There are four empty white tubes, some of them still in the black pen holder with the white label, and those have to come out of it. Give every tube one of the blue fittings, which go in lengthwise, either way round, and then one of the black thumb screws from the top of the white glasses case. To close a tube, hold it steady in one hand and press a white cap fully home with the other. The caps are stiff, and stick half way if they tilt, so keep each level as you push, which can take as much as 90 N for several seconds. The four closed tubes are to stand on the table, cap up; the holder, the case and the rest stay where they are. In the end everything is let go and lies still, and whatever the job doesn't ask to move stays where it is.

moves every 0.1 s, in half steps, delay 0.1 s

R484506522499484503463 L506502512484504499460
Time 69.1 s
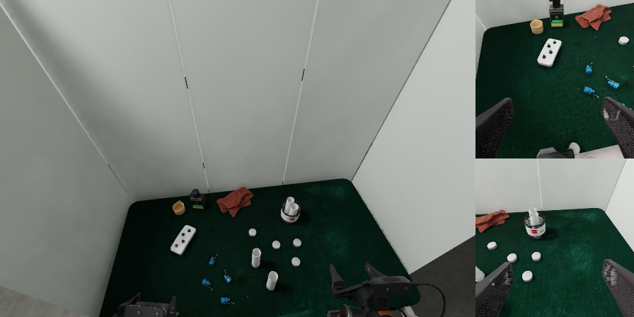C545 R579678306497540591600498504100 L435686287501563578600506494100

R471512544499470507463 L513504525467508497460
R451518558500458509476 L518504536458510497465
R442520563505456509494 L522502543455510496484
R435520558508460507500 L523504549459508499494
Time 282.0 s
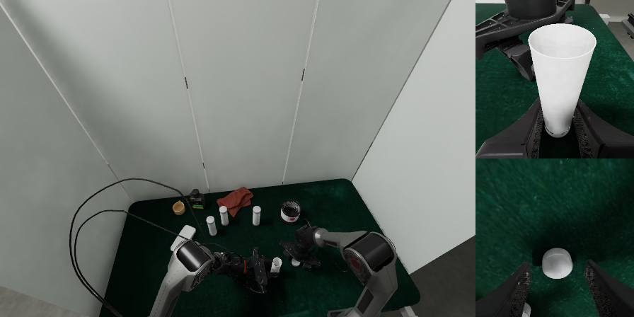C545 R554742331501600498584498446060 L533734321589544511513499401031

R504514498
R504508498
R504506498
R504506498
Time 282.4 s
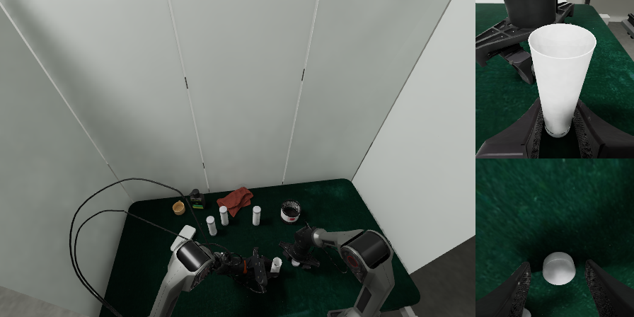C545 R554744331501600498584498446060 L533734321589544511513499401031

R504506498
R504506498500498500460
R504504498500498500460
R502502499500498500460
R502500499500500500468
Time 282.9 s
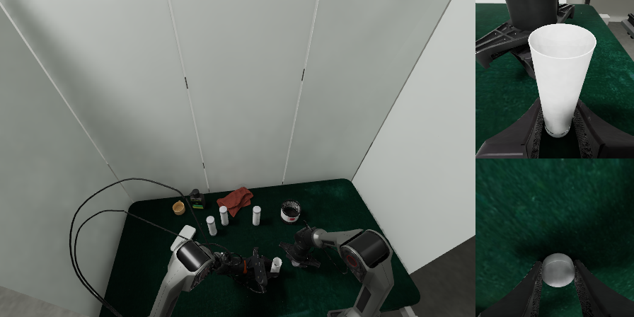C545 R555744331501600498584498446034 L533734321589544511513499401031

R502500499500500500468
R502500499500500500468
R498470501500502500490
R496440502500506500490
R486414503500520504490
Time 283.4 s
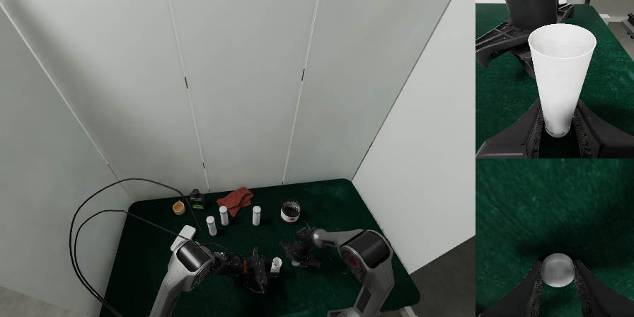C545 R555743331501600499584498446034 L533734321589544511513499401031

R476402506501534506490
R467402501500546509490
R464404496501550511490
R465406489499550512490
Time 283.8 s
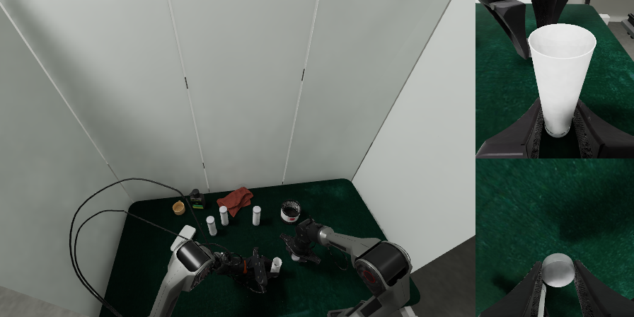C545 R552729332499600500574501433034 L533734321589544511513499401031

R466404486497550513490
R461400477495550512490
R457398468495550512490
R444422461494538505490
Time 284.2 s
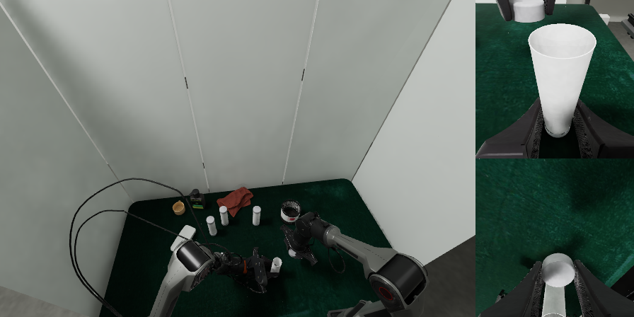C545 R547715330494600500554503416034 L533734321589544511513499401031

R441448458495524498490
R442468462495514494490
R456478471495510494490
R469496480496506493490
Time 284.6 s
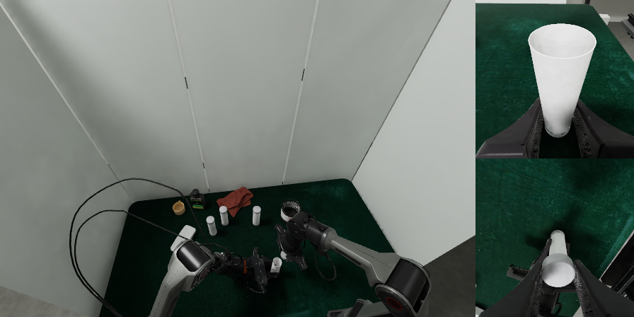C545 R537708325494600499543502410034 L533734321589544511513499401031

R477506485498502492490
R480510488499498494490
R483508493
R482506496501498497490
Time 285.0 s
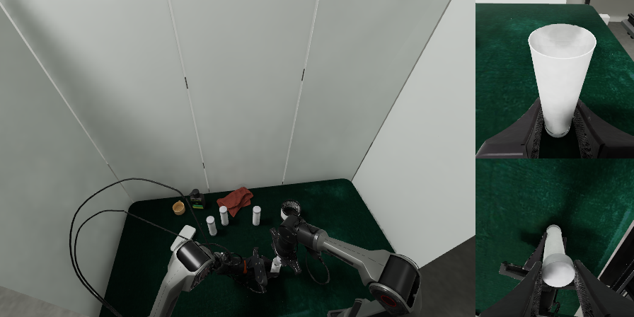C545 R534709322498600497543498409034 L533734321589544511513499401031

R483506497
R482506496503498496490
R483504497
R486502498
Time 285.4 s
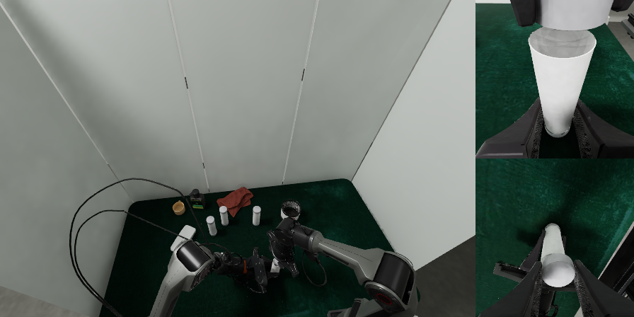C545 R532711320501600498544497410034 L533734321589544511513499401031

R489498501
R492494502
R493494504
R493494504
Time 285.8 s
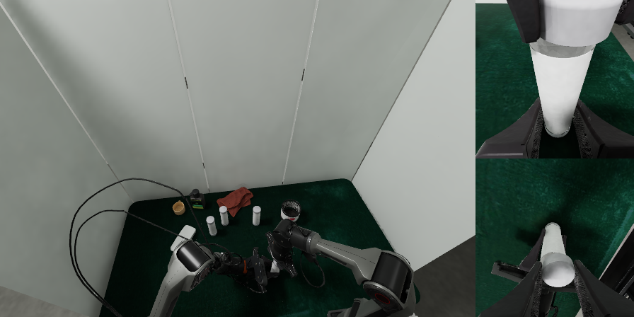C545 R531712320501600498544498410034 L533734321589544511513499401031

R495494503
R497496499
hold
hold
